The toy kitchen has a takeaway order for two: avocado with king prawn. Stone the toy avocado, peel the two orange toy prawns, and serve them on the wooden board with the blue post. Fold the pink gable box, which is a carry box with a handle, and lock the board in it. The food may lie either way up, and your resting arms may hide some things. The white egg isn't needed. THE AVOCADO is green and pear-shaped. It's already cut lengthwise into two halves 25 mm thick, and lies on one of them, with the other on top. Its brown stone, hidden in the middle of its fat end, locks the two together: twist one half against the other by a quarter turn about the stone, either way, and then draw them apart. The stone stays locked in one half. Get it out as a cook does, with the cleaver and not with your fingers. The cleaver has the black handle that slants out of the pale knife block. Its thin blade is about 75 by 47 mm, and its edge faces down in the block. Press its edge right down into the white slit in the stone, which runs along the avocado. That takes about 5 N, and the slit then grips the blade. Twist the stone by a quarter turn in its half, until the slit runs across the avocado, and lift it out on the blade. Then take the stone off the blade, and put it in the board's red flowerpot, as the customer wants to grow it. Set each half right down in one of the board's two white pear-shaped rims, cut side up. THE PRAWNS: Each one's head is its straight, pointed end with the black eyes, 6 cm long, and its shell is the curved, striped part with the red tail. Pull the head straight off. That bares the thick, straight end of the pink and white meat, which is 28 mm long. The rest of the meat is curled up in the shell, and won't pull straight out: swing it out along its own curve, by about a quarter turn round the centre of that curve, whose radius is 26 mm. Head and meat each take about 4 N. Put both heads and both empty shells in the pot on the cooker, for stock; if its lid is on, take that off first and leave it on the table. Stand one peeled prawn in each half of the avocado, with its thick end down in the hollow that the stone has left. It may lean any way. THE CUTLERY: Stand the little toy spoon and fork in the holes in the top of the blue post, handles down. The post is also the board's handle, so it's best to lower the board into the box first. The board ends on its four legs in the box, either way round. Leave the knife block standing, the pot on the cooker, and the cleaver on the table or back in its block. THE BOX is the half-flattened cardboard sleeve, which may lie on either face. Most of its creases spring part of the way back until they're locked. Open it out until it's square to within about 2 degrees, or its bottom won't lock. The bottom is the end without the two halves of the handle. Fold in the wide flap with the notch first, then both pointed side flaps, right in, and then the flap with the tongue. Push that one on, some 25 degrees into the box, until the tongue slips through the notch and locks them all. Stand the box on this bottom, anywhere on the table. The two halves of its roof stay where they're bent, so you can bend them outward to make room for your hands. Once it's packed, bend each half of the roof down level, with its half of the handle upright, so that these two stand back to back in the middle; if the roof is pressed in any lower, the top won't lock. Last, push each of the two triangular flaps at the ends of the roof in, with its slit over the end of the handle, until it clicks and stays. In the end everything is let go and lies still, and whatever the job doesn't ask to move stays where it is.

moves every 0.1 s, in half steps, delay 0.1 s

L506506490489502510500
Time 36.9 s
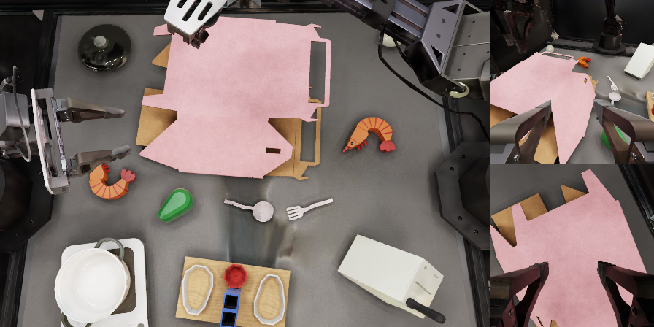C576 R482627338479597508453497412052 L456627296592531525473503596052

L514512481477504519500
L521510473470502526500
L523510474469500528500
L523512474469498530500
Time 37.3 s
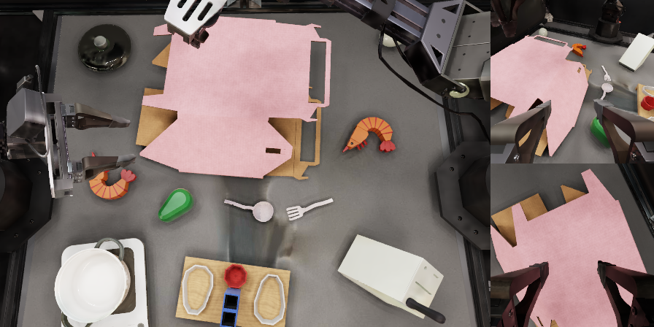C576 R482627338479597508453497412052 L458631292585550515473517595052

L523512474472498530500
L523510474476498532500
L524508477479496534500
L521508478481494535500
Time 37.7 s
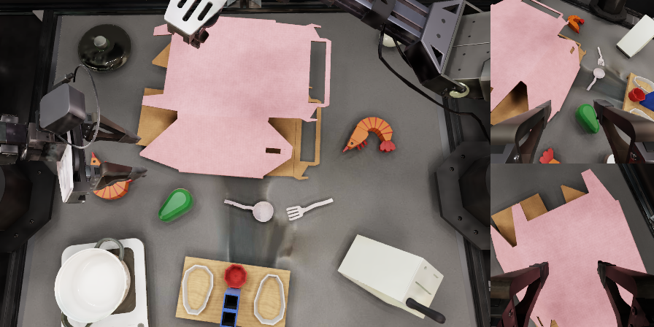C576 R482627338479597508453497412052 L461635288574566508468525591052

L521508478483492534500
L522508476483490534500
L520508475482490536500
L522504476485490535500
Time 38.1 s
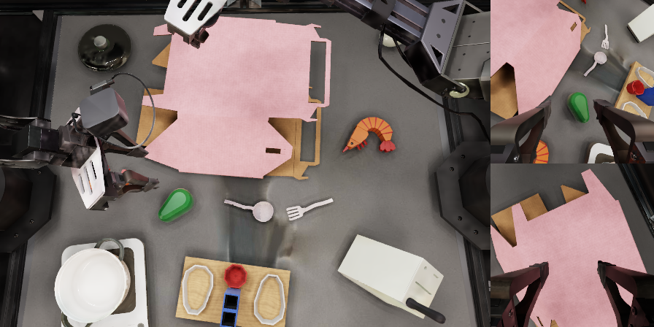C576 R482627338479597508453497412052 L464639283556583503457527586052

L522504476487488537500
L522506476490488536500
L522504476492488535500
L521504478497486536500
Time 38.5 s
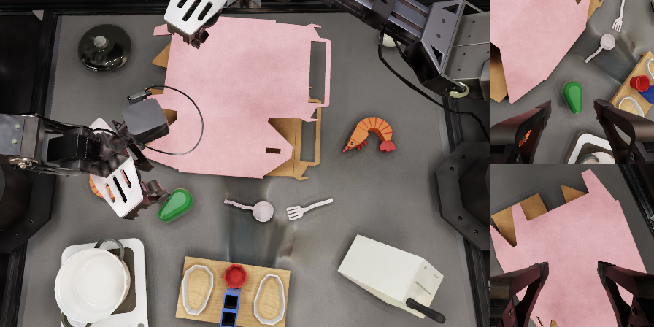C576 R482627338479597508453497412052 L467642279534594499445521580052

L521502478498486537500
L522508476498486537500
L522514476498484537500
L517522484500488523500
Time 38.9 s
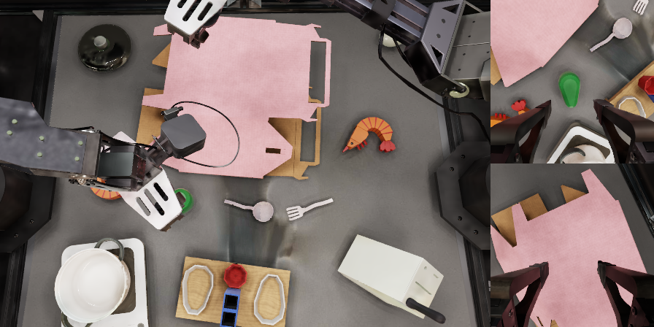C576 R482627338479597508453497412052 L470648274508600499433506574052

L508526491500494512500
L505524496
L507516497500496500500
L503516499
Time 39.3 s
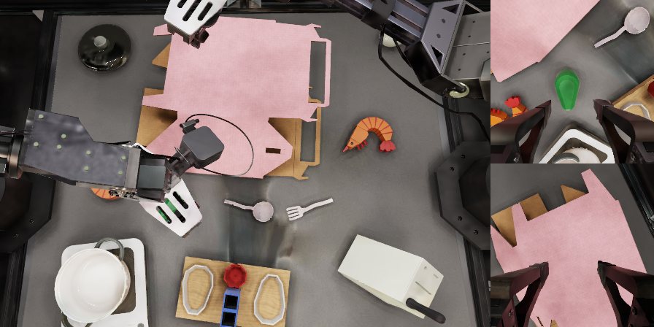C576 R482627338479597508453497412052 L471652273504600499432503573052

L498514499501498503500
L498510499
L497510498
L498510499502498501500
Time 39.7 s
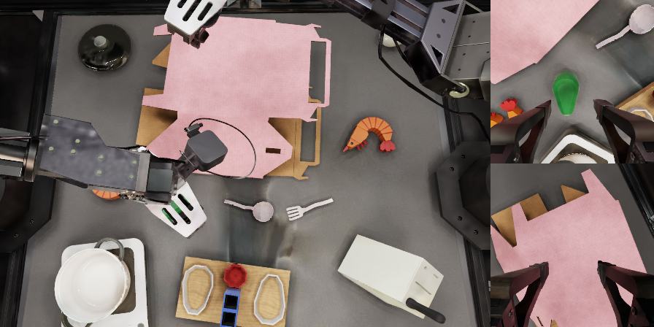C576 R482627338479597508453497412052 L472656273502600499432502573052

L498508499
hold
hold
L499494502
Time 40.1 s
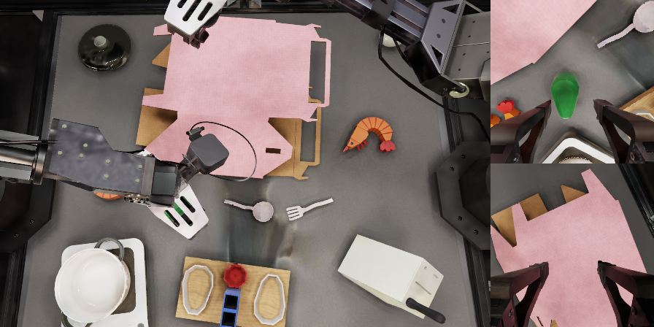C576 R482627338479597508453497412052 L472658273501600500431501573052

L499494502
L499494502
L499492502
L499492502
L497492501
L498492499
L500492500
L500492500
L499492502
L500492500
L499496506
L499498513
L499500516
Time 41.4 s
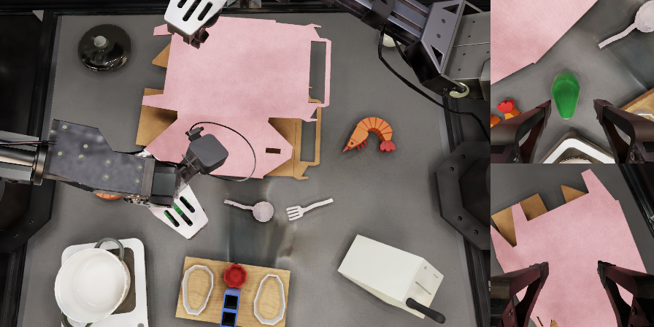C576 R482627338479597508453497412052 L471658273501600500431501573052

L499502521500498500500
L500502523
L499502521
L499500513
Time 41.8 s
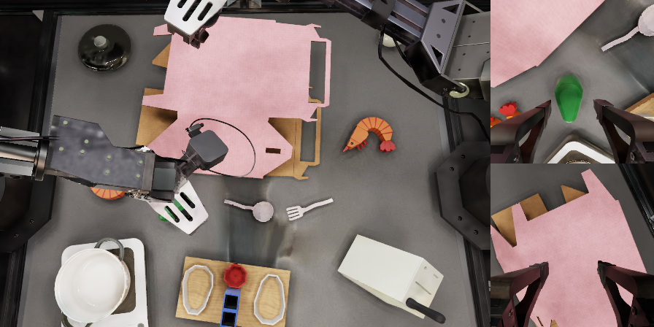C576 R482627338479597508453497412052 L471659275501600500431501572052

L499500509
L497500508
L497500508
L497498508
L499498506
L500498507
L499498506
L500496507
L499496509
L499496509
L500496507
L500496507
L500498507
L500498507
L499498509
L499508509502498501500
L500518507
L500516507
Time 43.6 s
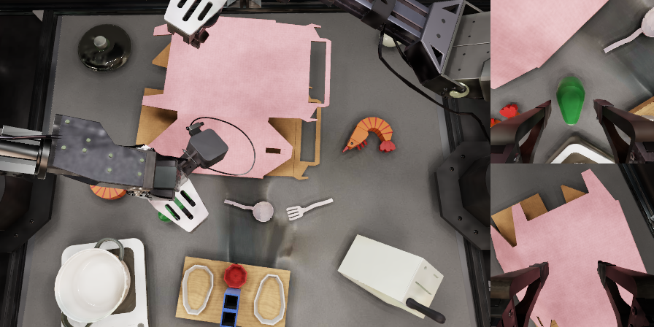C576 R482627338479597508454497412052 L471661275501600500431500572052

L499514506
L497514508
L499516506
L497516505
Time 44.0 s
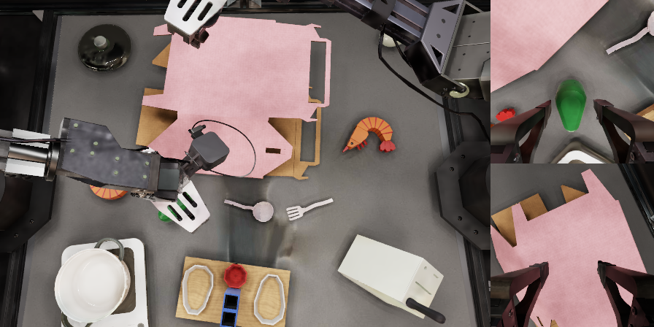C576 R482627338479597508454497412052 L471663275501600501431500573052

L500514504
L499516506
L500510507
L499504506
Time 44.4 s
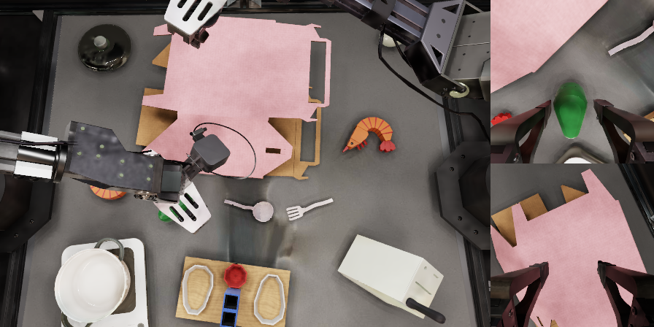C576 R482627338479597508454497412052 L471666275501600501431500573052

L499500506
L499500506
L497498505
L499496506
L499498506
L500496507
L497498508
L499498506
L499498506
L499498506
L500496507
L499496506
L499496506500498500460
L500498504500498500460
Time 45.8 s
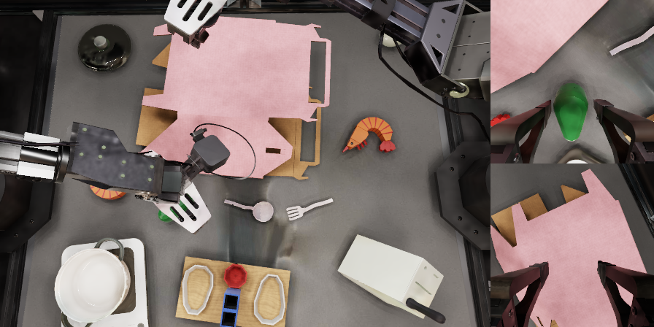C576 R482627338479597508454497412052 L471667275500600501431500573043

L501496506500496500460
L499498506500496500460
L499498506500498500460
L501496506
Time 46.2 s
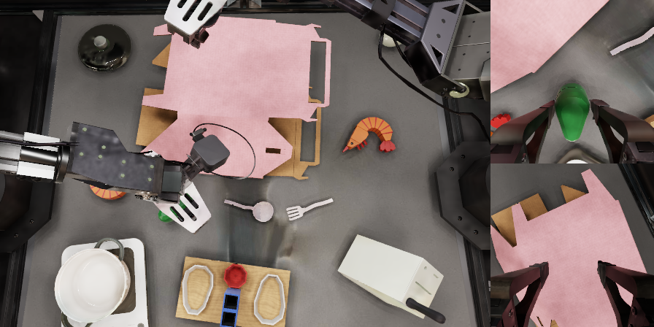C576 R482627338479597508453497412052 L471666275500600501431499572043

L500496504
L501496506
L501496506
L505462503499496497490
L512426500499496494490
L520400479500486493490
L526390458498476492490
L528404432499468494490
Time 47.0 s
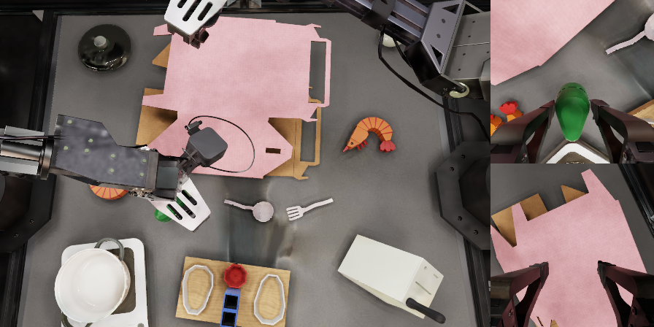C576 R482627338479597508454497412052 L472654272500600500423500564043

L531418420500464496490
L530432417500464496490
L528444421500464496490
L520464444499476497490
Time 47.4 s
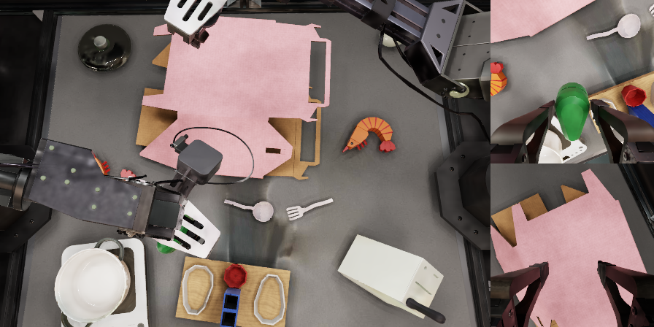C576 R482627338479597508454497412052 L476644259500600500410500544043

L521474443499474497490
L526478436499466497490
L528490421499462497490
L525498421499466497490
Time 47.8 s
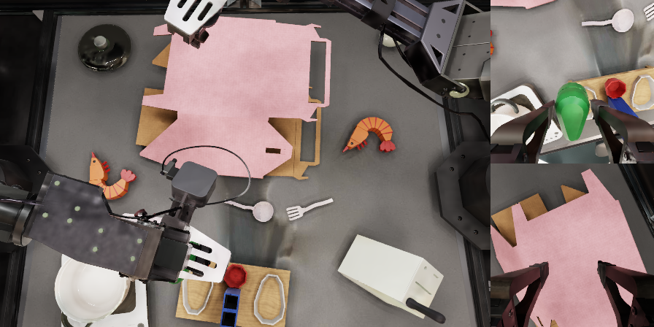C576 R482627338479597508454497412052 L479643248500600501403500523043

L520500442499478497490
L513512468499488497490
L509520485499492497490
L506524490499494497490
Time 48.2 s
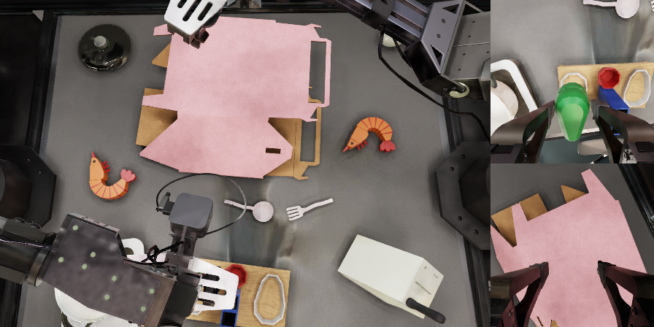C576 R482627338479597508454497412052 L481647242501600500401501515043

L501522491
L498520492500498500490
L500516493
L499514494
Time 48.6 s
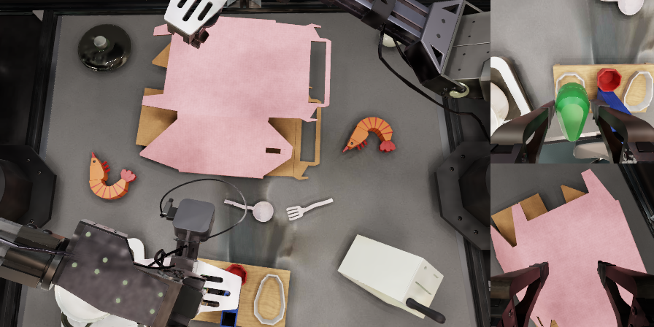C576 R482627338479597508454497412052 L481651241501600500401501513043

L499512494500498500490
L497512493
L497510493
L497504493
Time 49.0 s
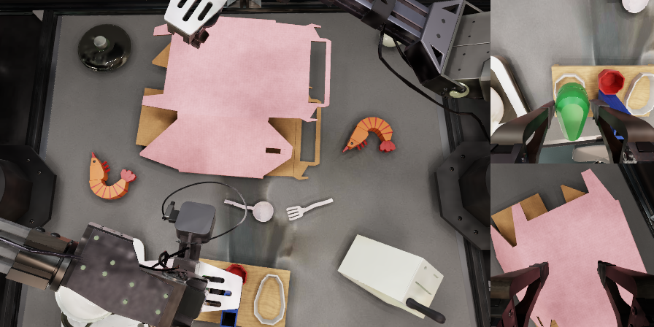C576 R482627338479597508454497412052 L481653241501600501401500513043

L498498496
L498496496
L499496497
L498496496
L498496496
L499496497
L498496499
L498496499
L498496499
L500496500
L500496500
L500494500
R518506476502500504484 L501494498
